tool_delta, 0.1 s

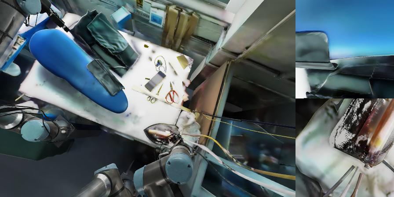R 170 716 -67, 27 96 12, -29 -4 96, 88. L -458 643 564, 32 94 -14, -58 30 76, 88. Camera 984, 0 97 24, 100 0 0

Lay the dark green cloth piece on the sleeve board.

R517523565513497527500 L500500500
